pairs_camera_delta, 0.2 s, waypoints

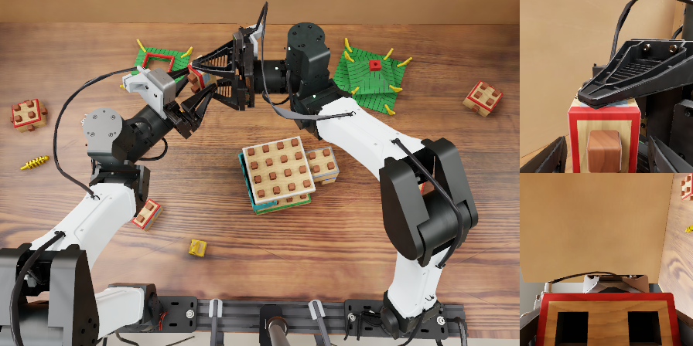R -98 -166 659, -100 0 2, 2 37 93, 63. L -103 -161 659, 70 -69 16, 70 66 -27, 50. Camera 837, -1 -36 -93

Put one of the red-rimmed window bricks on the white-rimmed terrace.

R: position x=+0 y=+0 z=+0 rotation rx=+0.0 ry=-0.1 rz=-0.1 grip=-40 | L: position x=+0 y=+1 z=+0 rotation rx=+0.1 ry=+0.1 rz=+0.2 grip=-40
